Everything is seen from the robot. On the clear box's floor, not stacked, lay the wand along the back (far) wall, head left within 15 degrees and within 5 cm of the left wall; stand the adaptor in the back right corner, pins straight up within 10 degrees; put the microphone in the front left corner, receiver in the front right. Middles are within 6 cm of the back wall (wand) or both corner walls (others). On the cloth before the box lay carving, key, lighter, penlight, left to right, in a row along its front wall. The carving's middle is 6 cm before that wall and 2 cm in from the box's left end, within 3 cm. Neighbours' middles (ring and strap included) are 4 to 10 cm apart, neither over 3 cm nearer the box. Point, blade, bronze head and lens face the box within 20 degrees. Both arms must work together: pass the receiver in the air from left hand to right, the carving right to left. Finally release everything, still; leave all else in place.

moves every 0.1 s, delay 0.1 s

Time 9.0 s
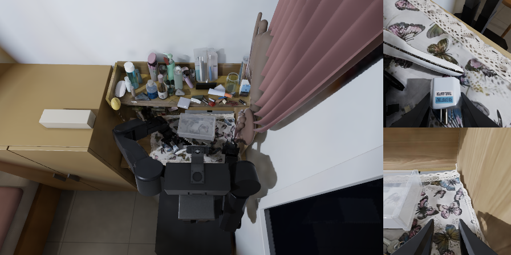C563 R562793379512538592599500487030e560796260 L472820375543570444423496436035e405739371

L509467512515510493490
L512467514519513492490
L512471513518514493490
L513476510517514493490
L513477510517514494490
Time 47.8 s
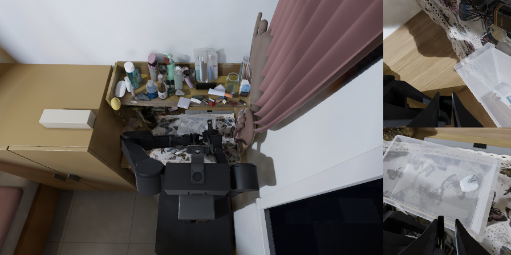C563 R524794394480575563597508521021e569802309 L526800387596519519474581552015e412755368

R495500501
R499502500
R499502499
R499502498
R499502498500500501478
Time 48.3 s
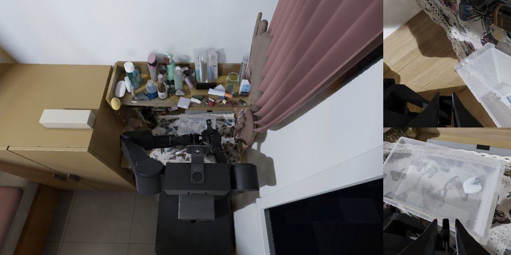C563 R523794395479574564597509522021e569802310 L526800387596519519474581552015e412755368

R500501499500500501478
R500501498499500501491
R500500499500500500494
R500500499500500500494
R500500500500500500494
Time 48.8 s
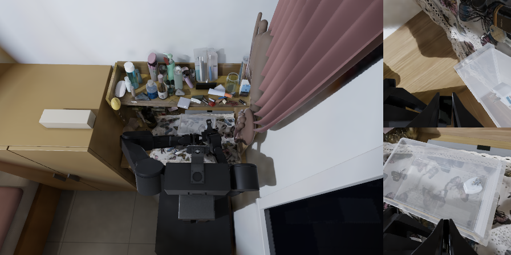C563 R523794395479574564597509522007e570802310 L526800386596519519474581552015e412755368

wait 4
L500499500500500500514
L500499500500500500514
L500499500501500500512
hold
hold
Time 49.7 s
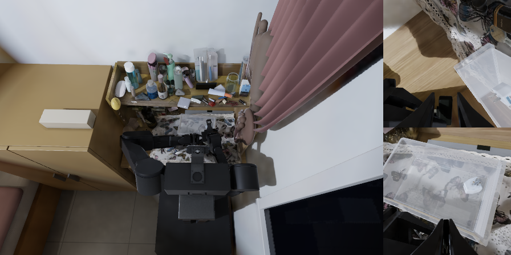C563 R523794395479574564597509522007e570802310 L526800386596519519474581552028e411755367

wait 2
R500498499 L495498499
R501496497 L490498498
R502493496 L485497497
R502491494 L479496495
R502494500499503499494 L476496494
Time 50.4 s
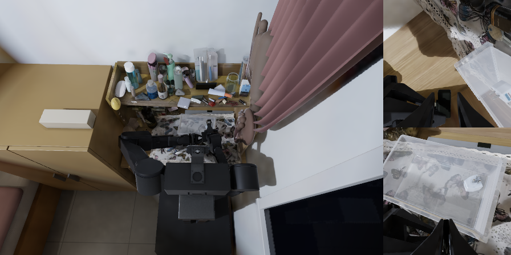C563 R523793394479575563597509522007e569802311 L522799386596519519474581553028e409754366

R502499506495507497494 L475496492500500499500
R500505521496506497494 L484501494500499498500
R497509535499505497494 L493506496500498498500
R502510526499504496494 L498508494
R506515522500507496494 L499510496
